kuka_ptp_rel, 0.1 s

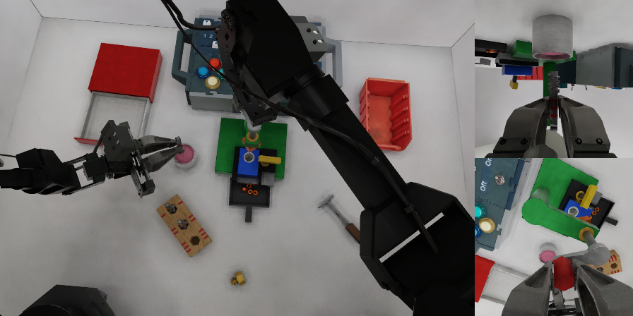R joints 37 34 -39 -1 95 103, 409 21 267, -1 -1 -100, -91 -42 1, 18. L joints 7 30 47 71 -65 -14, 373 155 99, 48 -81 -34, 86 51 -1, 10. Camera 154 16 774, 29 1 -96, 9 -100 1

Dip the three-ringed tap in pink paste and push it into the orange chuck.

R: GRIP(0.0)
L: PTP_REL {A1 0.04, A2 0.71, A3 -0.45, A4 0.55, A5 -0.47, A6 0.09}
L: GRIP(0.0)
